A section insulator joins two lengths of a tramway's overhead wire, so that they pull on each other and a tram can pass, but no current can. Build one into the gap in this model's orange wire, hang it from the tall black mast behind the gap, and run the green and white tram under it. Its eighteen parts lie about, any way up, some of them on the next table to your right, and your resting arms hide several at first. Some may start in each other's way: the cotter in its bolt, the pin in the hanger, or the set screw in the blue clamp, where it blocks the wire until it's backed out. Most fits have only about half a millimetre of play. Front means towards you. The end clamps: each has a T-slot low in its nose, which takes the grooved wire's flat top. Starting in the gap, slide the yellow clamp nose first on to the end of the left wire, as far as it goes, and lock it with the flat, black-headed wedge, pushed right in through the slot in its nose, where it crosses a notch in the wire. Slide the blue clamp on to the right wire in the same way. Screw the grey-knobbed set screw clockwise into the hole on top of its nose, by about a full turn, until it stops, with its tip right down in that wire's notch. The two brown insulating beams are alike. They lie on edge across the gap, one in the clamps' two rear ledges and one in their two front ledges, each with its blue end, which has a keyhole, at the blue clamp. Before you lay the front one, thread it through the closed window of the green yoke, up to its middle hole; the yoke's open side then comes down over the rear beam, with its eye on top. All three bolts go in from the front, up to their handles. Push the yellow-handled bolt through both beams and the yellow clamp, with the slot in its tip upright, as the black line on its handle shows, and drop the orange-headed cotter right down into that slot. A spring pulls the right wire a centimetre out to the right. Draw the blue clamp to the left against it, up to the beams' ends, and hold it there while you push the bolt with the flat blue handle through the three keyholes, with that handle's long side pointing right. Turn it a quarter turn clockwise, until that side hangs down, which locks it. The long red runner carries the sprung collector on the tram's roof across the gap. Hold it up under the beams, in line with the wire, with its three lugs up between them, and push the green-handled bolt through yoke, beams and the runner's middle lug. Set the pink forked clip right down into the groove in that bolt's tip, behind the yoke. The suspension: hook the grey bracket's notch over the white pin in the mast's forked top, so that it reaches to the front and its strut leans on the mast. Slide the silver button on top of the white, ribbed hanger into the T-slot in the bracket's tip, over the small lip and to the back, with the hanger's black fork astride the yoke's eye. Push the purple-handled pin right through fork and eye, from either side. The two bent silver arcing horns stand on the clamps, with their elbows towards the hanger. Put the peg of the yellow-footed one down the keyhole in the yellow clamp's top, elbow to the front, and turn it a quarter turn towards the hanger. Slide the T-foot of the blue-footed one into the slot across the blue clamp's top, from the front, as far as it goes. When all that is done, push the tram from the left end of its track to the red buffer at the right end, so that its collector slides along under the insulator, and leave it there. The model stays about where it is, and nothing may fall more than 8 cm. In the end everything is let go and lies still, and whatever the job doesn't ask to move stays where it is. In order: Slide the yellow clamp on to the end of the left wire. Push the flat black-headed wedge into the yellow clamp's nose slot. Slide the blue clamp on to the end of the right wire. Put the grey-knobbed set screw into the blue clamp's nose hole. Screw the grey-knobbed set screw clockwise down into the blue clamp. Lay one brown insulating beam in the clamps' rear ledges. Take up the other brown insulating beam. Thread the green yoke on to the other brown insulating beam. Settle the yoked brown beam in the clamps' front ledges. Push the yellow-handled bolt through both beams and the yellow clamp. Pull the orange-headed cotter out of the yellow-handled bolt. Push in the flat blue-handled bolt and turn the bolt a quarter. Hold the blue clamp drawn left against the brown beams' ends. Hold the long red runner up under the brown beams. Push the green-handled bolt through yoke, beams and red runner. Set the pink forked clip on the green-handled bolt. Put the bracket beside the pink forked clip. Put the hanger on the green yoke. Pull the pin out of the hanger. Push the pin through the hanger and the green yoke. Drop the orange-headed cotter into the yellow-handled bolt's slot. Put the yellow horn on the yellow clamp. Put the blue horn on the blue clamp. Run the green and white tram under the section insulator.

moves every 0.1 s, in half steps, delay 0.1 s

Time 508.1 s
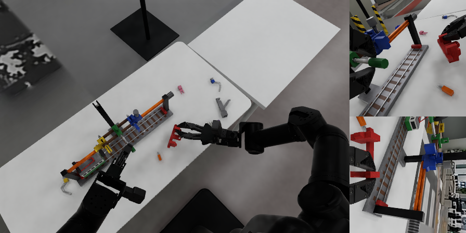C567 R496747335408526528529502596012e609669303 L446723307516561578449572454017e427621198

R496514498
R497516496500498500490
R500516496
R500516496
R498516495
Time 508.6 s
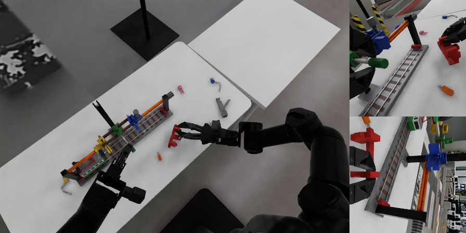C567 R496750336407525527528501596012e607671302 L446723307516561578449572454017e427621198

R498510495
R498504495
R498502495
R498502495
hold
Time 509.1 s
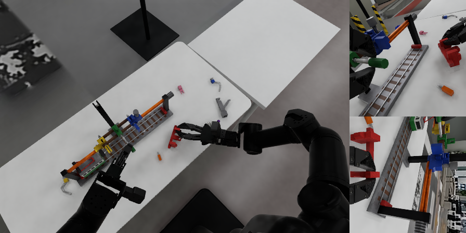C567 R496751336407526527528501596012e606672302 L446723307516561578449572454017e427621198

hold
hold
R500504500500498500490
R500508500
R499514502501498498490
R499516502
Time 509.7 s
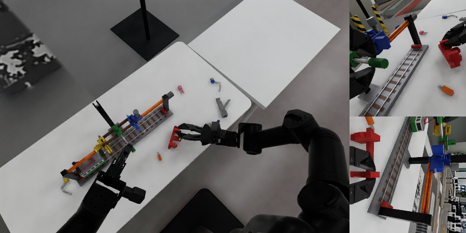C567 R496752335407526526527501596012e606673301 L446723307516561578449572454017e427621198

R501512503
R502508501
R500508500
R500508500
R499506502
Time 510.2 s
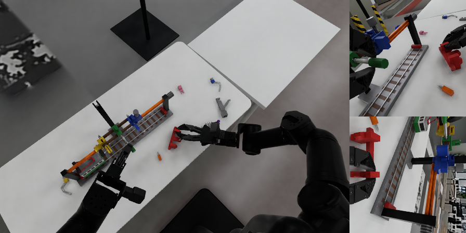C567 R496755335407526525526501597012e604675301 L446723307516561578449572454017e427621198

hold
hold
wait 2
R500500500502500501514
R500500500502500501514
R502500501501500498512
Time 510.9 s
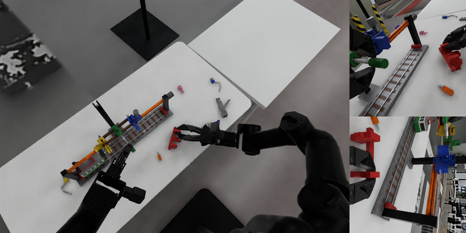C567 R496756335407526525526500597015e604675300 L446723307516561578449572454017e427621198

R501498503500500500507
hold
hold
hold
hold
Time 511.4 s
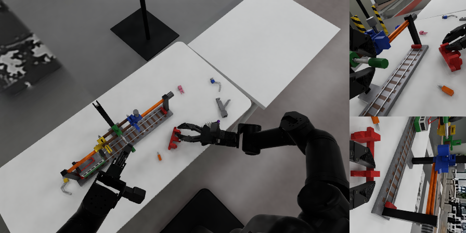C567 R496756335407526525526500597025e604675300 L446723307516561578449572454017e427621198

R506496497
R512490495
R524480493
R532476492
R530482491
R523486492
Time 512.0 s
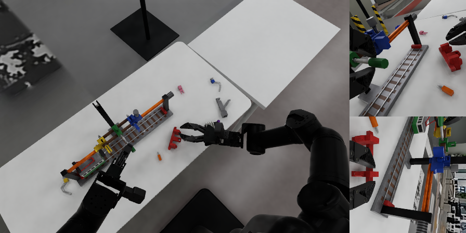C567 R500751334407525525526500597025e608672301 L446723307516561578449572454017e427621198

R512494495
R505498498
hold
hold
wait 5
R499500497502498496519
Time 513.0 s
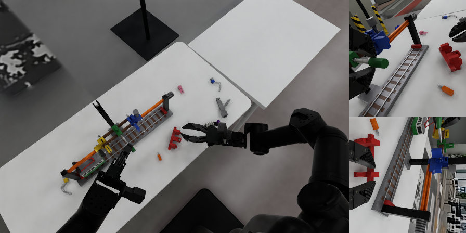C567 R502750333407526525526500597025e610669302 L446723307516561578449572454017e427621198

R497500496504496493519
R496496495507490488516
R493494492510486482508
R491488491514482478500
R489486487516478475500
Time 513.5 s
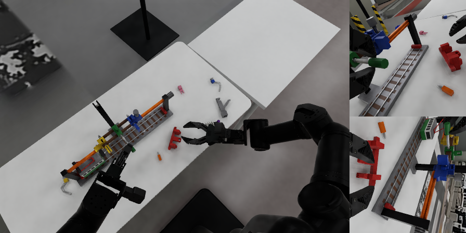C567 R502751332408533521520494598043e612665303 L446723307516561578449572454017e427621198

R488486489516478475500
R486484488516478475500
R486486488514476474500
R485482490516476475500
R483480493518478476500
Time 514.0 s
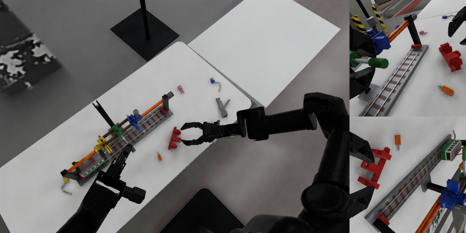C567 R501750328417555507494478597044e614654307 L446723307516561578449572454017e427621198

R484480491516478475500
R484482491516478475500
R486480492517478477500
R485482490515478476500
R483482489516478475500
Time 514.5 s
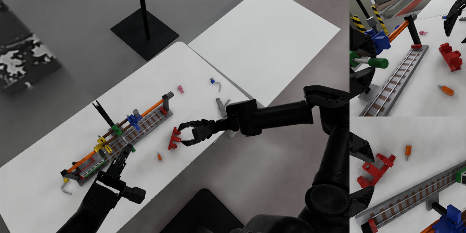C567 R499748326430571501471470591044e613649309 L446723307516561578449572454017e427621198

R481480489518478476500
R481480489518478476500
R483484489516476475500
R484486487514476474500
R486486488516478475500
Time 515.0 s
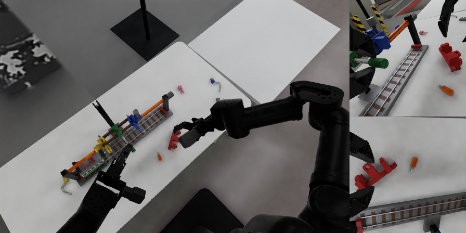C567 R497745323451587500444469577044e603649314 L446723307516561578449572454017e427621198

R486486488516478475500
R489488487516478475500
R487488491516478475500
R488488489516476475500
R487486491516476475500
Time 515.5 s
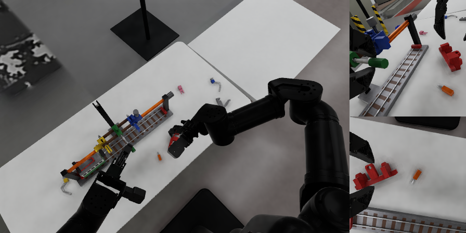C567 R495743319473596505423475559044e588647318 L446723307516561578449572454017e427621198

R490488492516478475500
R489488494517478473500
R489488494517478473500
R487488495517478473500
R490496497515480476500
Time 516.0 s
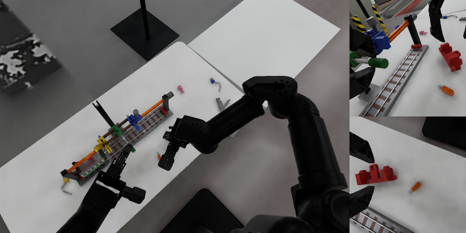C567 R493740316495599514409490539044e570642319 L446723307516561578449572454017e427621198

R491502500515482481500
R496510503510488485500
R496514503508492490500
R497514505506496494500
R498512504
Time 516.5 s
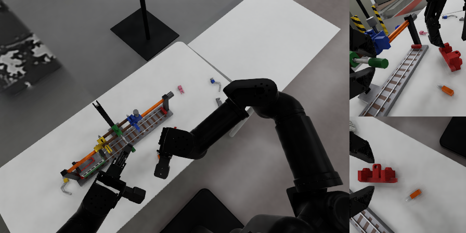C567 R491742316506597523404499528044e558639317 L446723307516561578449572454017e427621198

R498514504
R501512503
R500506500
hold
hold
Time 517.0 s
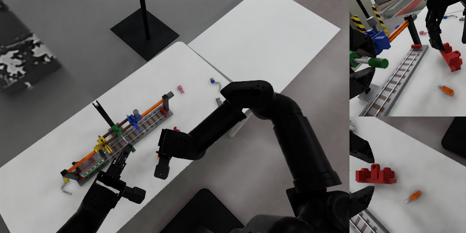C567 R492744316507597524404500528044e556640317 L446723307516561578449572454017e427621198

hold
R496506503
R498512504
R499522506500498500500
R498526508
R499526506
R499524506
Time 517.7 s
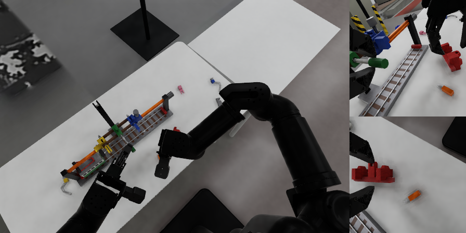C567 R491748317507597524404500527044e556642316 L446723307516561578449572454017e427621198

R502522505
R503522504
R501518503
R501514503
R501510503
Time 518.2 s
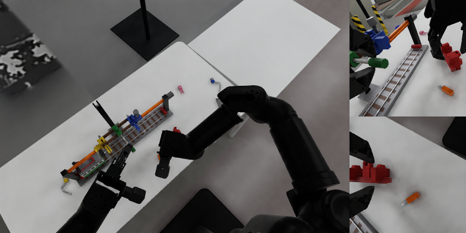C567 R491753318507597524404500527044e555645315 L446723307516561578449572454017e427621198

R499506502
R497504501502498501460
R499500502502498501460
R501500498500500500463
R501500498500500500474
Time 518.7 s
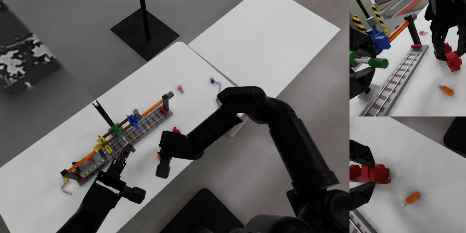C567 R491755318506597525403500526027e555646315 L446723307516561578449572454017e427621198

R500500500500500500474
R500500500500500500474
R500496500
R500492500
R500486500
R501482503
R501474503
R499466502
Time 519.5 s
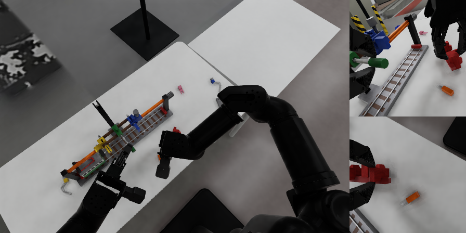C567 R491752318506597525403500526027e555644316 L446723307516561578449572454017e427621198

R497460501
R497456501
R497464501
R495470502
R497484501
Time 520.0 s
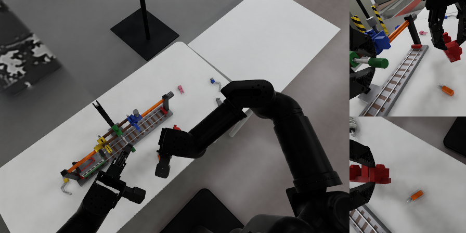C567 R491744317507597525403500526027e556639317 L446723307516561578449572454017e427621198

R496492503e506504501
R499496502
hold
hold
hold
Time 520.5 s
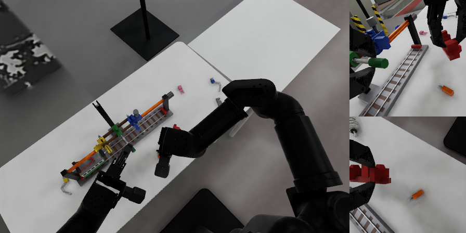C567 R491742317507597525403500526027e557639317 L446723307516561578449572454017e427621198

R499506502
R499512502
R501522503
R501528503501500503490
R502530501
R504530502
R501520503
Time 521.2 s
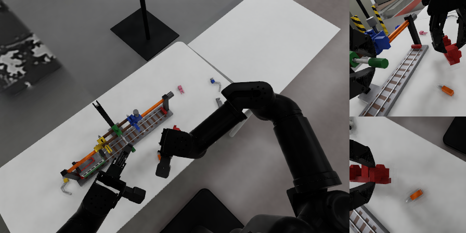C567 R491748318505597525404498526027e557642317 L446723307516561578449572454017e427621198

R500518500
R500516500501500503490
R502518501
R504514500
R504514502
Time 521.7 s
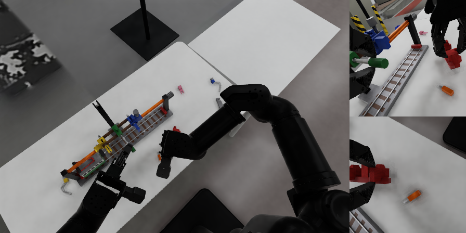C567 R491752318504597525404497526027e557645316 L446723307516561578449572454017e427621198

R502514501
R502512501
R500510500
R500506500
hold
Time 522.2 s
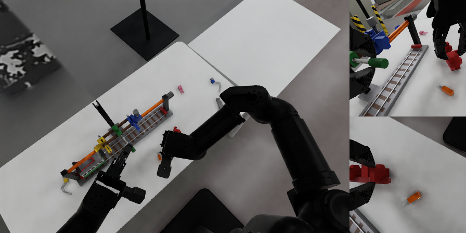C567 R492754319504597525404497527027e557646316 L446723307516561578449572454017e427621198

hold
hold
R498502499500498500514
R498502499500498500509
R500500500500500500508
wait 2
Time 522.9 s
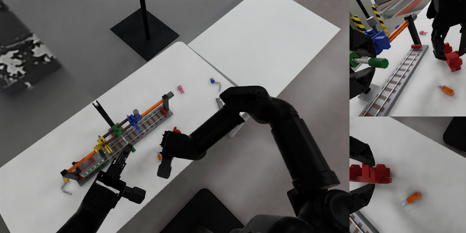C567 R491754319504597525403497526034e557646316 L446723307516561578449572454017e427621198

hold
hold
R500496500
R500492500
R500492500
R499496502
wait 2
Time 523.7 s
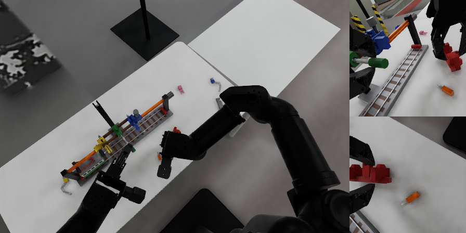C567 R491754318504597525403497526035e557646316 L446723307516561578449572454017e427621198

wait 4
R501502503
hold
hold
R501502498500500500465
R501502498500500500465
R499500497500500500472
R499500497500498500474
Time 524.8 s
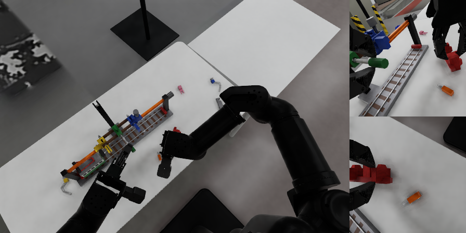C567 R492754319504597525404497526027e557646316 L446723307516561578449572454017e427621198

R500500500500498500474
R500500500500500500474
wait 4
R500496500
R500490500
R500476500
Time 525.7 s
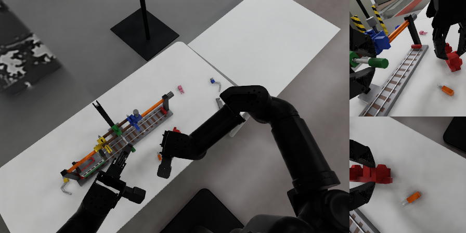C567 R491753318504597525403497526027e557646316 L446723307516561578449572454017e427621198

R499466502
R499466502
R497468501
R497480501
R496490503
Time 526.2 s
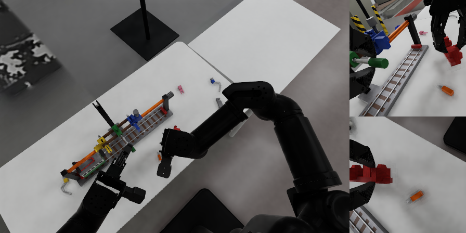C567 R492747318504597525403498526027e558642317 L446723307516561578449572454017e427621198

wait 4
R500504500
R500512500
R500520500
R500522500
R499520497
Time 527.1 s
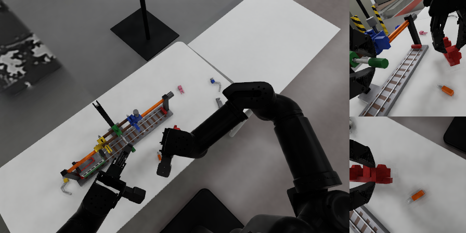C567 R492749319504597525404497527027e558643317 L446723307516561578449572454017e427621198

R500514500
R500514500
R500516500
R501516498
R501512498
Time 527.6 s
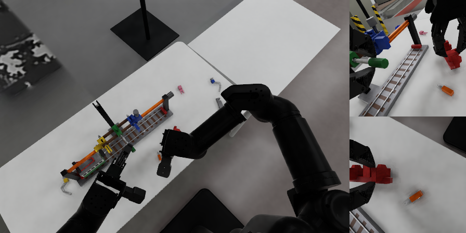C567 R492752319504597525404497527027e558645316 L446723307516561578449572454017e427621198

R501510498
R499508497
R499504497
hold
hold
